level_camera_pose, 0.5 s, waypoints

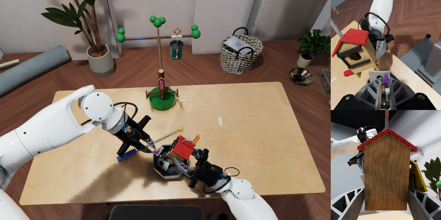R 41 771 354, -80 -46 38, 43 0 90, 50. L -48 734 348, 63 75 -22, -59 27 -76, 7. Camera 974, -1 82 57, 100 1 0
R510693339420454538543500590050 L488684337563575478441527424007

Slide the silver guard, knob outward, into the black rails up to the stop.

R510693339419454538542500591009 L491679333568569475444527422000
